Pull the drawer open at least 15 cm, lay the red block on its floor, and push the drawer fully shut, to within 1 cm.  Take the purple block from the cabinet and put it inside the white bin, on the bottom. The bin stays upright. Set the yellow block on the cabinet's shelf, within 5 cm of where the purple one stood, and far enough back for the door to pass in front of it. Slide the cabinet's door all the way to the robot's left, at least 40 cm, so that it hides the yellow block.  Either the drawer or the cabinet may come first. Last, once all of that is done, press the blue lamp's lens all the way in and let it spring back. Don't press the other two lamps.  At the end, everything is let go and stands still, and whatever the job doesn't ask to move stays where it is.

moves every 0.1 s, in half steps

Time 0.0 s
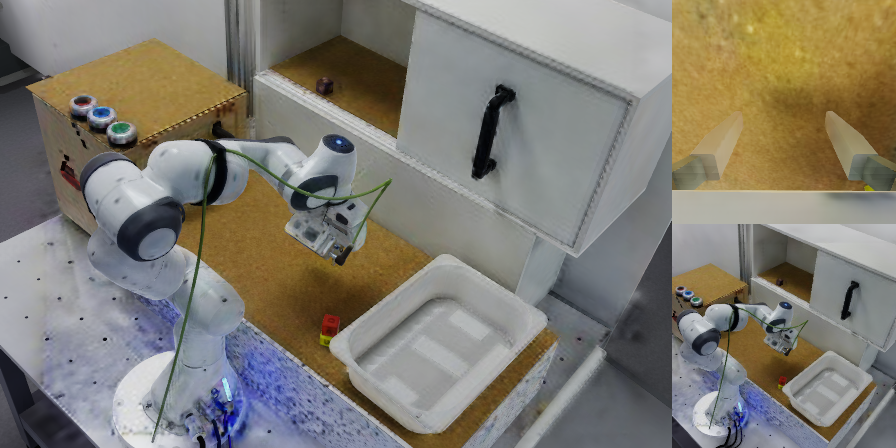C541 R509802568494599508580510441079e425705489

R488494511500500500482
R477490520501500502482
R452478543502502503492
R429466563503504505500
R400450588505506507500
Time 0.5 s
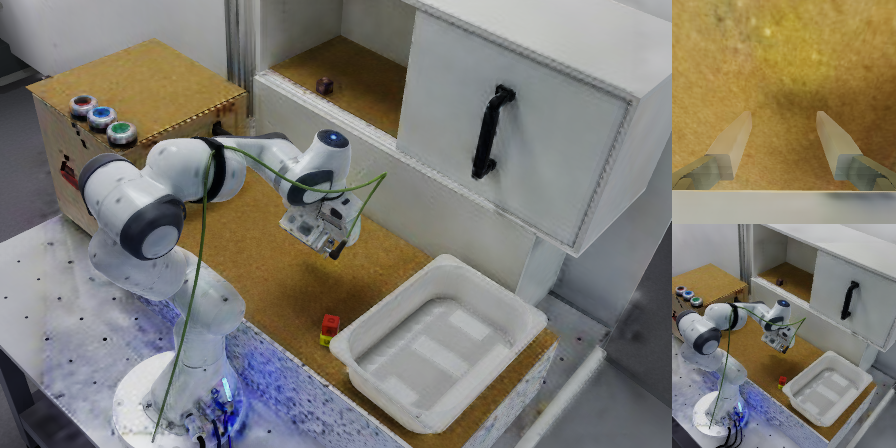C541 R504801573493599508580511441062e425705489

R382434600505506507500
R370424608506506508500
R365422611507506507500
R365422611507506507500
R366424609507506510500
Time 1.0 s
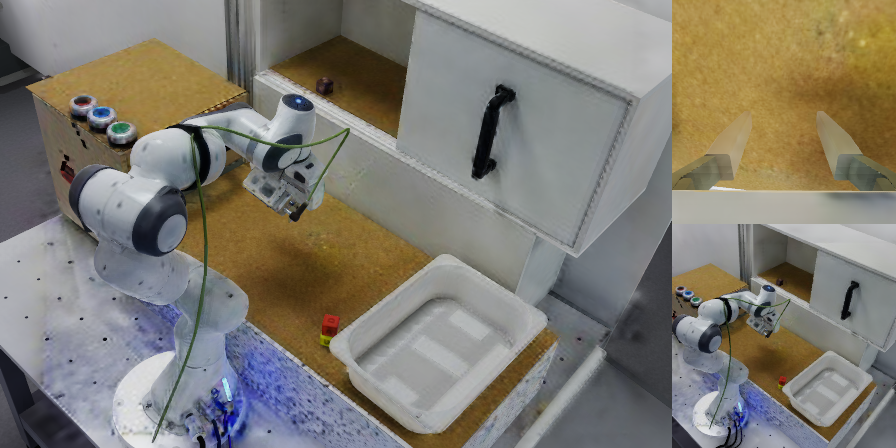C541 R484792592490599511578514440062e425706488

R368426608505506511500
R369428609505506511500
R373432611503506512500
R373436616502506513500
R381442610500506514500
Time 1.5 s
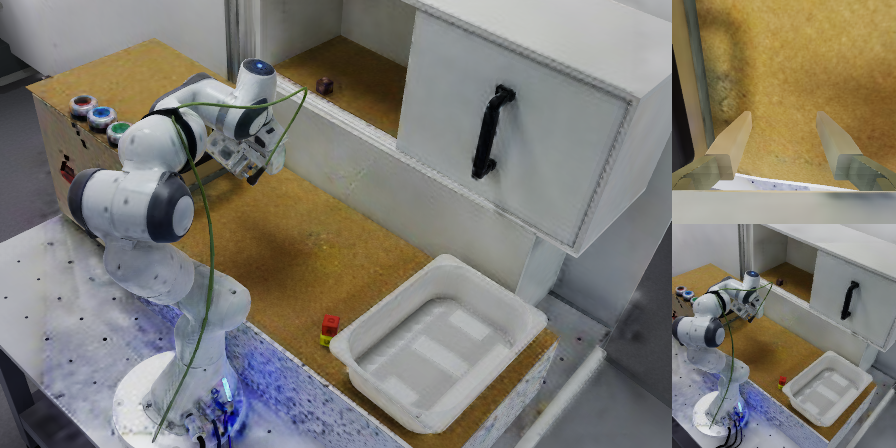C541 R460780611488598516576520438062e426705489

R391446606500506514500
R403462593499506513500
R412476584499504513500
R426500572501504512500
R433516565501504509500
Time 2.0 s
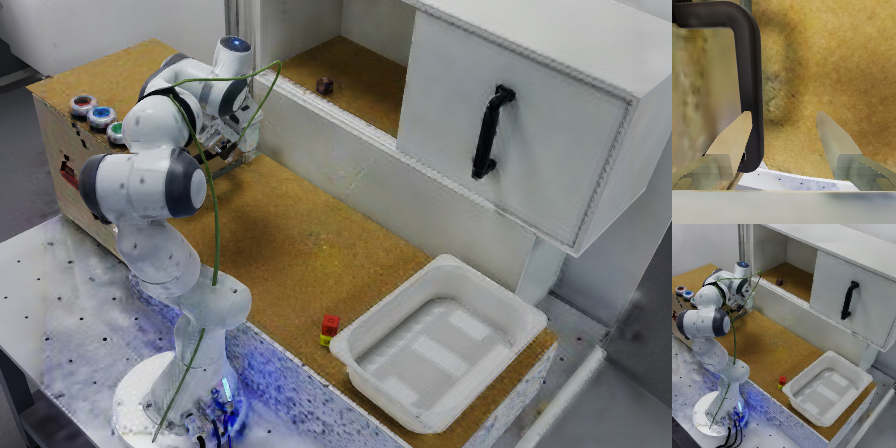C541 R442775627484597516574523437062e429701500

R445542554501504509500
R451558548500502507500
R460560537502502506500
R469560529502504506500
R475546517502504506500
